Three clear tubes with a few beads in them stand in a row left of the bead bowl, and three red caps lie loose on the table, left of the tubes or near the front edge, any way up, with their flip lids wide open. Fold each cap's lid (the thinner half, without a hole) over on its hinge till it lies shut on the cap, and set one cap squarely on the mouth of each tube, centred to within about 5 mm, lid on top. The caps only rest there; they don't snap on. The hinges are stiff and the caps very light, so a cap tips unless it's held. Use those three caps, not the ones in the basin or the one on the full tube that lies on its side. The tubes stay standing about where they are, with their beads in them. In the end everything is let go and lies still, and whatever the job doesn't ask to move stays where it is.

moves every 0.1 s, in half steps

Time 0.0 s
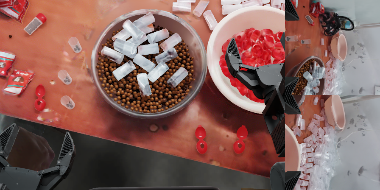C574 R555665338490528595599501510108e563654192 L441663289516527595599501483108e423611150

L487522510492500499494
L477542520484498499494
L463558532478496500488e435540537
L453572538474496500488e419550552
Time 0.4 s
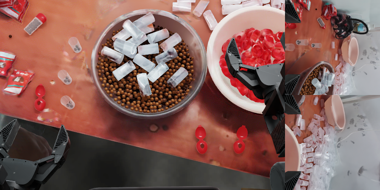C574 R555665338490528595599501510108e563654192 L435674292514541590599496486100e417617155

L452578538472500504488
L448578539472496504488
L448578539472494504488
L447580537473494506488
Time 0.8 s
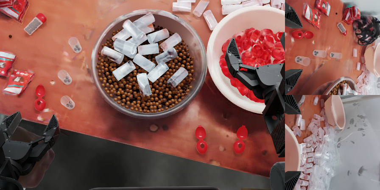C574 R555665338490528595599501510108e563654192 L425692298511560579599496490084e409629167

L451570532477494508488
L456562527481494505488
L469546519485494505488
L476532514488496504488
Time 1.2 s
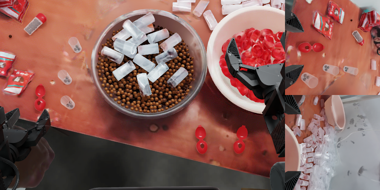C574 R555665338490528595599501510108e563654192 L417704302505571570600499494069e406637177

L491514509494500501488e489508520
L497504505498500500488
L500502502500500500488
L502502500500500500488
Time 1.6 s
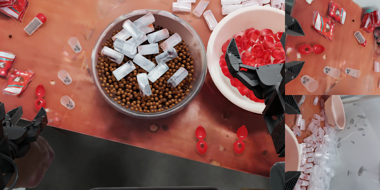C574 R555665338490528595599501510108e563654192 L416706303504572569600499494054e405638179

L502500500500500500488
L500500500500500500492
L500500500500500500495
hold
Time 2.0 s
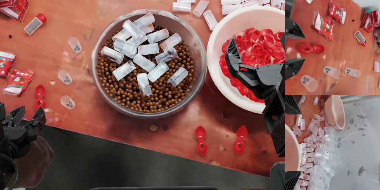C574 R555665338490528595599501510108e563654192 L416706303504572569600499494044e405639180

hold
hold
L501510508
L503520518502498502500
L504526526
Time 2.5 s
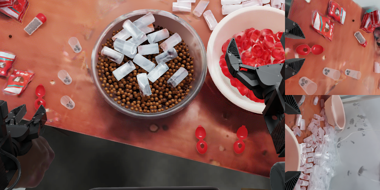C574 R555665338490528595599501510108e563654192 L416708305503572569600500495044e405640181

L506528527
L504524526
L502520524
L501514516
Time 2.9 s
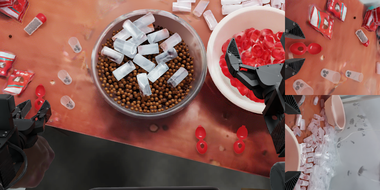C574 R555665338490528595599501510108e563654192 L417713309503572570600500495044e406643186

L500510512
L501506508
L501504506
hold
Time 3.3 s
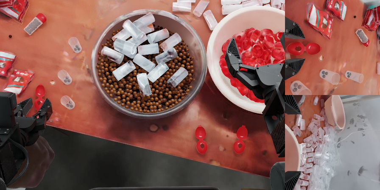C574 R555665338490528595599501510108e563654192 L417714311503572570600500495044e406644187

hold
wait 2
L500500500500500500494
L500500500500500500494
L500500500500500500488
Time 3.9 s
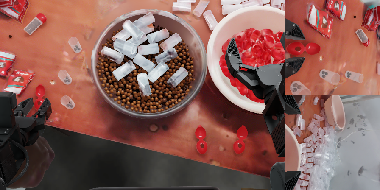C574 R555665338490528595599501510108e563654192 L417714311503572570600500495038e406644187

L500500500500500500488
L500500500500500500488
L500500500500500500488
L500500500500500500488
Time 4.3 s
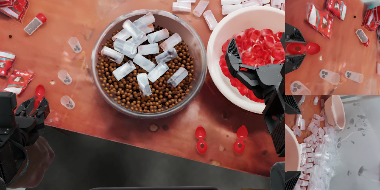C574 R555665338490528595599501510108e563654192 L417714311503572570600500495027e406644187

L500500500500500500488
L500500500500500500494
L500500500500500500494
R500500500500500500494 L500480500500500500494
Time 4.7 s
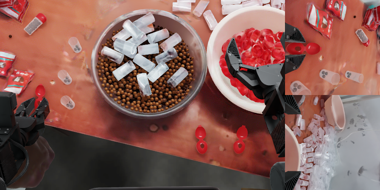C574 R555665338490528595599501510108e563654192 L417714311503572569600500495027e406644187

R500500500500500500494 L500460500500500500504
R481492493500498512488e521494495 L503444506504504499500
R461484486502496526488e520492489 L506440509506508499500
R438476478500492538488 L512454512508516499500
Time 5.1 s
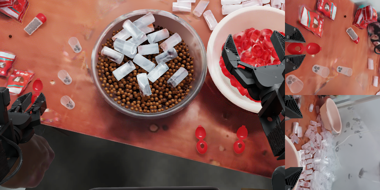C574 R549662336484526595598514512095e565653190 L419704312508570571600499490027e403642187

R421474472498490551488 L517468516510520498500
R414468471497490555488e475496482 L517482516510522498500
R416472471493490554488e487496484 L519486515510522498500
R412476472488488551488 L520486513510522498500
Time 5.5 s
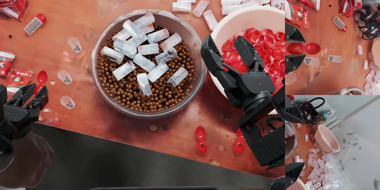C574 R531657331467521592584551518080e559653187 L423698316521563575597499474027e397638188

R409476474484488553488 L522484513512524498500
R407476479480488552488e478506512 L523482515514524500500
R410476484477488548488e500508522 L522482513514524502500
R404484485472484541488 L526478512516526501500
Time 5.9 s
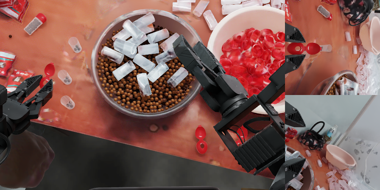C574 R512653326452520585557581513065e554654190 L428693320535555576590503457027e392635190

R402488485468482540488 L524476512516526501500
R404486493463484536488e502518562 L524474512517526503500
R404496497458482529488e506518574 L524468512519526505500
R407500499455482522488 L526466512521524505500
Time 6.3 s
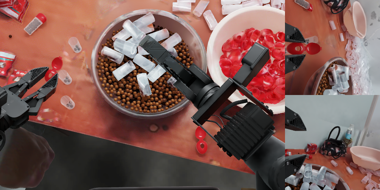C574 R493652323437531571536593491050e553657203 L434687322548545575580512441027e388633193

R412502504452484516491 L524466510521524503500
R414502510451484510495e497508608 L524464508521522505500
R421508511450484504500e501500619 L520464509521520507500
R429514514450484494500 L523464504519520505500
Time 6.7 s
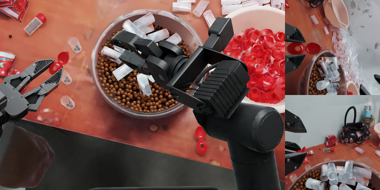C574 R477656324429551548533585459044e551658224 L439679324559536572569524432027e386633196

R434516517450486490500 L519464505519518505500
R436512520451488486500e494464637 L519464503519516505500
R443518521452488481500e499448642 L519466503517516507500
R457518523460490478500 L514470502515514506500
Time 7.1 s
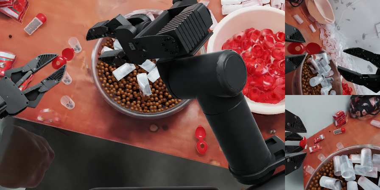C574 R466661327432571519545560434044e549651249 L443672324566529569559536428027e385632199

R467518524466492477500 L512472502513512504500
R472510517475494484500e496444586 L508482501509508505500
R484506513484494486500e501450567 L506484501509506503500
R498506511492496491500 L502492502
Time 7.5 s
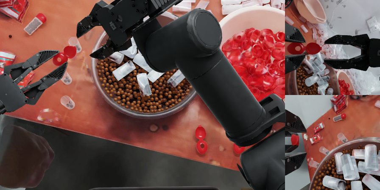C574 R461664329440580503553543428044e548642264 L445668324570526567554542427027e384632200

R501500506
hold
hold
hold
R495520483502502498500
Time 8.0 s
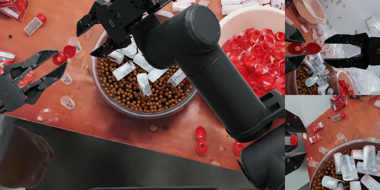C574 R461664329441580503554543428044e548641265 L445668325570526567554543427027e384632201

R488540465
R485524460
R489496469e525496506
R484480476e528486520
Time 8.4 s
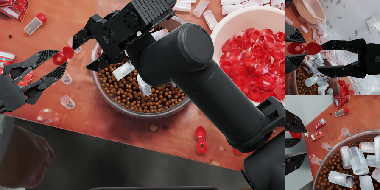C574 R458667323441581503553542427044e549643263 L445668325570526567554543427027e384632201

R485482480
R476482476
R472486474
R463496472e503488516
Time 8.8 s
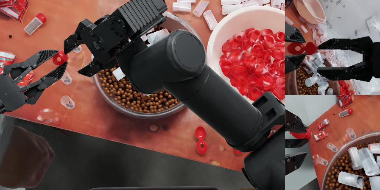C574 R453664318441581504553543427044e549642264 L445668325570526567554543427027e384632201

R456508469e505484519
R469514483
R476514490
R484516499
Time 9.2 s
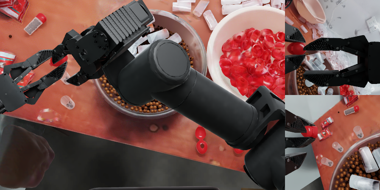C574 R447666315441581504554543427044e549640266 L445668325570526567554543427027e384632201

R489520506e514480522
R495514505e518480521
R507506507
R511492504
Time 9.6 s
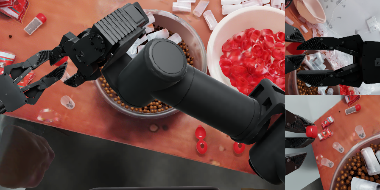C574 R446668315441581503554542428044e551638269 L445668325570526567554543427027e384632201

R514484502
R524462498
R530444495e539468528
R522432511e535452543
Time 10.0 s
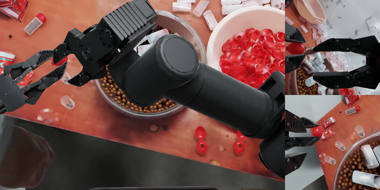C574 R450660314441581503554542427044e555635271 L445668325570526567554543427027e384632201

R517432528
R505456519
R500482510
hold
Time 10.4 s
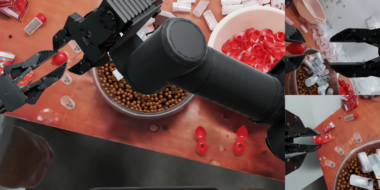C574 R452654317441581504554543427044e557630276 L445668325570526567554543427027e384632201

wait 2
R504506485509494492495 L498504502496498503500
R512512474519488483495 L495510507494498503500
R522522458530480473500e525460526 L492518511491500506500
R528528451535476466500e526446534 L488526516489500506500
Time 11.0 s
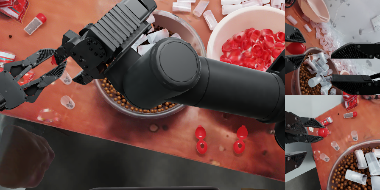C574 R455657311452587511566544440040e559626278 L444670326569531566553540426027e383632202

R538532449536472462500 L489526518489498506500
R540534447534470462500 L487528518487498506500
R546538448530468461500 L487528518485498507500
R552542447528466459500e501436532 L485528523485496507500
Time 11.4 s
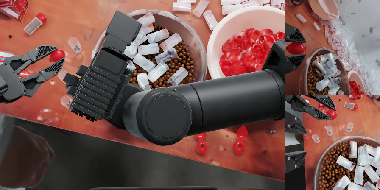C574 R463664300474593524588534465039e561617283 L441676330566540564553535423027e381631207

R565548451524466460500e505430532 L487530522483496507500
R578550455522466458500 L485532523481496507500
R591556461516466459500 L484532525479494505500
R595560462508466462500e520452513 L484532527477492506500
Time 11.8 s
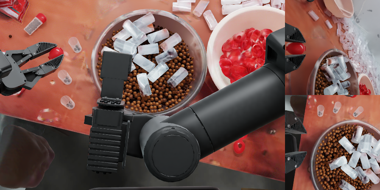C574 R479675290493595532599510492039e563606287 L438683335561552559555526421027e381632214

R603562473499470468500e539456506 L486528527478492504500
R606560481494474473500 L488524524478494504500
R610560490489480480500 L487526522478492504500
R608560493483482484500 L488522524480492501500
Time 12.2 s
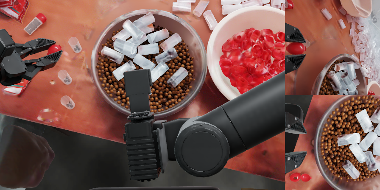C574 R499688286504597526599493511039e574599286 L435688339557562554559514421027e381632222

R612558502478486491500e584454478 L491522520480492501500
R613556508477488496500e584452470 L489522520480490501500
R604546520479492497500 L493516517482492499500
R592542516480496499500 L494514515484492501500
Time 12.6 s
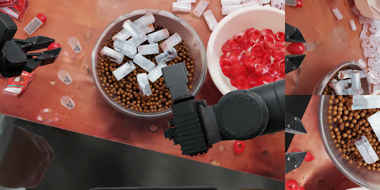C574 R519698286504599509597494522039e589592281 L433693342554570548564503423027e383634230

R567530515484498503500 L496510511490494500500
R551522512488500502500 L499506506494496499500
R526510508 L496508503
R511504504e509506492
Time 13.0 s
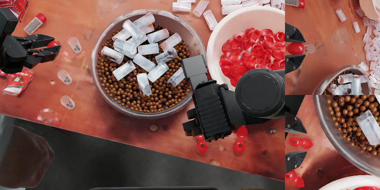C574 R527702288504600503597496523039e594590278 L433693344553571546566500425027e384634233

Re507508495
hold
hold
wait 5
Re488476512
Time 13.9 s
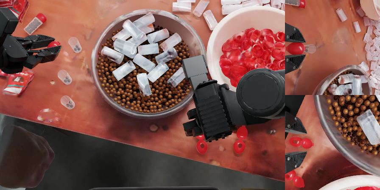C574 R528702288503600502597496522039e594590278 L433694344553572546566500425027e384634233

Re473454523
Re462440528
Re456438527
R504498501e453438524
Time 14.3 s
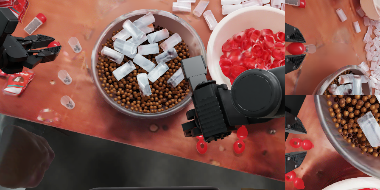C574 R527702288503600502597497523039e589583282 L433694344553572546566500425027e384634233

R507498503
R507500505
R504502501
hold
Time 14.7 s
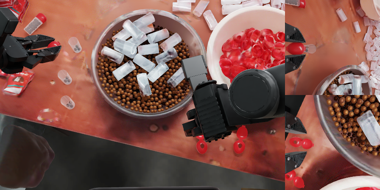C574 R527702288503600502597496523039e586579283 L433694344553572546566500425027e384634233

hold
hold
hold
hold
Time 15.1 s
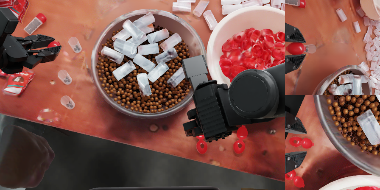C574 R528702288503600503597496523039e585578284 L433694344552572546566500425027e384634233

hold
hold
R498508498 L514504510
R498518498 L528508522
R499532496502500500500 L540512532
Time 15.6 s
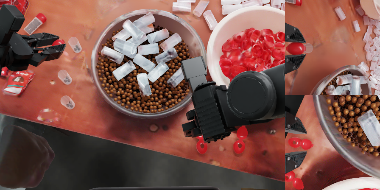C574 R527704288503600503597496523039e584579284 L436695346552572546566500425027e387636236

R501538496 L543514538
R501542492 L538516532
R501542496 L531516527
R502536498 L515516516
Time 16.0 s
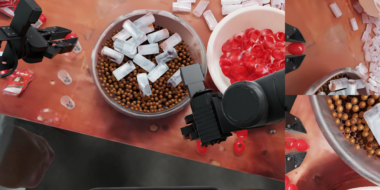C574 R527712287503600504597496522039e582584285 L443699352553572546566500425027e392639242

R502532498 L507512505
R502524500 L498510500
R502520500 L500508500
R502514502 L500506500
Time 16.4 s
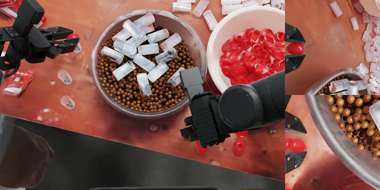C574 R527716287503600503597496522039e581587286 L443701352553572546566500425027e393639242

R502510500 L500504500
R500506500
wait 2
R502504500
R502504500
R502504500
R502504500
R502504500
R502504500
R502504500
R500504500
R502504500
R502504500
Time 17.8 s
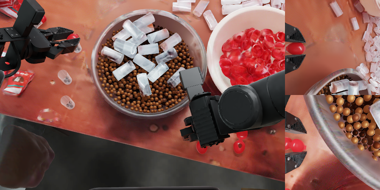C574 R527716287503600503597496523039e580588286 L443701352553572546566500425027e393639242

R502504500502500500494 L500500500500502500514
R502504500502500500494 L500500500500502500512
R502504500500500500488 L498500500500500500509
R506504499500500500488
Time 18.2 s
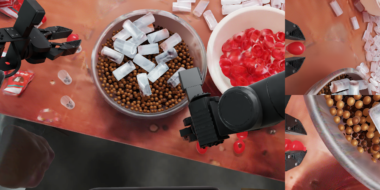C574 R526716287502600504597497523031e580588286 L443701352553572546566500425038e393639242

R508504499500500498488
R510506500500500498488
R510506500500502498488
R510506500500502498488
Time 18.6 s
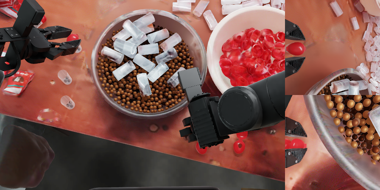C574 R526716287502600504597497523025e580588286 L443701352553572546566500425038e393639242

R510506500500502498494
R510506500500502498494
R510490500500502498494 L495482495
R510474500500502498504 L491464491
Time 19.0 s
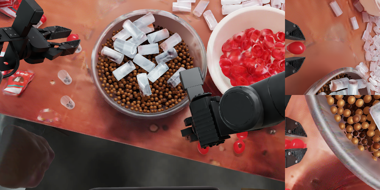C574 R527715287503600504597496522025e581587286 L442699352553571546566499425038e391638241

R498448498502504500500 L483442483
R486432498504508499500 L483430472500502502500
R458432493506524501500 L493444459501508506506
R435438486511540502500 L507460446501512508506
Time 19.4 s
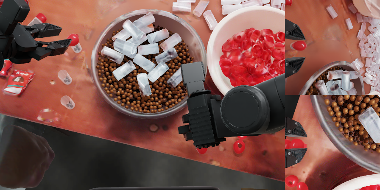C574 R524703287506600507599493508025e582583285 L440687345553573544563502422040e385634237

R423448478511544506500 L518480434499514506500
R421458472509542507500 L518484436499514506500
R418462479506546509500 L521486430499514508500
R412462484504548513500 L523482427499514508500
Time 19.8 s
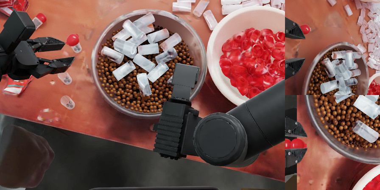C574 R509694284506599513596498472025e575591287 L445683332553575539555504416043e380629231

R410464494503550516500e454570503 L524482421499516508500
R407468499501550518500e449574500 L523480419499516508500
R405474511498550523500 L527480415499516508500
R406476519494550525500 L527478415499518508500
